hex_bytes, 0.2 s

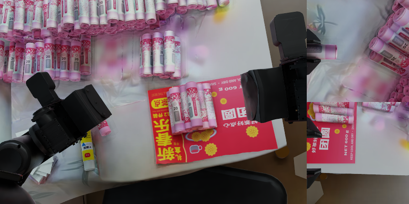R 51 722 184, -23 95 23, 97 20 14, 50. L -389 797 185, -5 92 39, 88 -14 46, 24. Camera 852, -26 94 23, 96 27 0

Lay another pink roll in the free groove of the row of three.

80080080080080080086767AB757F36867698BEE25
